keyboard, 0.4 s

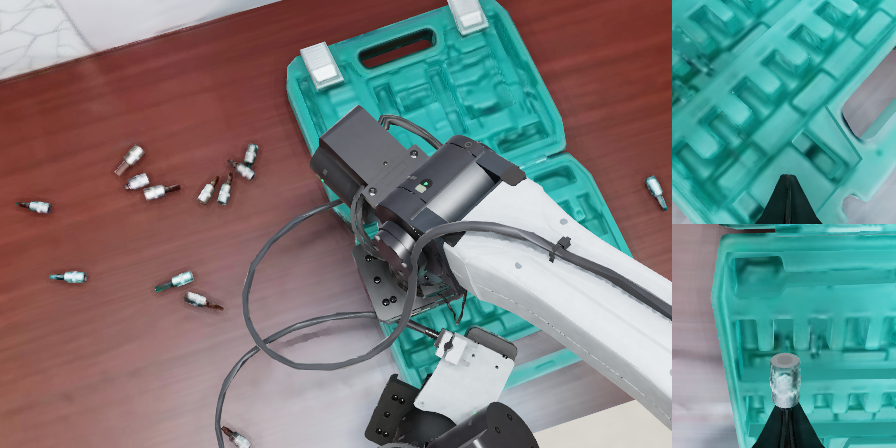R 65 694 135, 1 100 -1, 94 -1 35, 3. L 96 728 52, 28 76 58, 90 0 -43, 0. Camera 769, -1 96 27, 100 1 0

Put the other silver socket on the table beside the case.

R> d38 r1 w46 q9 x3
